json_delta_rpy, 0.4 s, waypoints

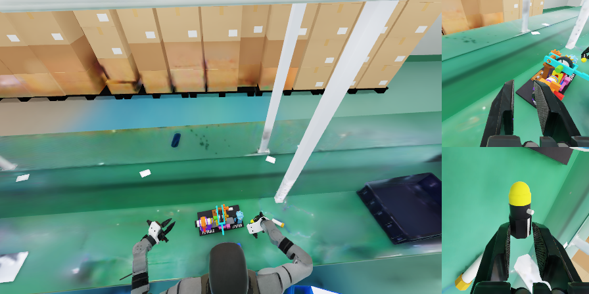R 315 -203 70, 55 11 -83, 77 31 56, 21. L 280 252 234, 73 -64 -23, -66 -75 0, 20. Camera -47 25 1129, 66 -4 -75, -7 -100 -1

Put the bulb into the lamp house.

{"right": {"position": {"x": 22.1, "y": 13.9, "z": 9.2}, "rotation": {"roll": 6.6, "pitch": -7.5, "yaw": -13.0}, "grip": 0.00}, "left": {"position": {"x": 0.0, "y": 0.1, "z": 0.0}, "rotation": {"roll": 0.1, "pitch": 0.0, "yaw": 0.1}, "grip": 0.23}}
